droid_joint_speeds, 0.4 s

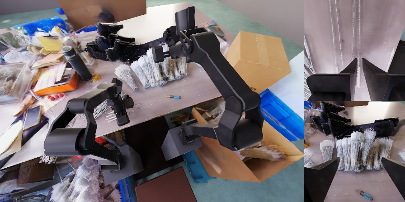R joints -1 69 75 -44 1 -1, 350 -198 295, 79 -3 -62, -2 -100 2, 86. L joints -18 93 52 -50 0 67, 241 113 22, -1 0 -100, -100 -9 1, 9. Camera -72 29 621, 49 -17 -85, -33 -95 -1

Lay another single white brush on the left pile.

[0.00, 0.00, 0.00, 0.00, 0.00, 0.00, 0.00, -0.01, 0.04, -0.04, 0.08, -0.01, -0.03, 1.00]
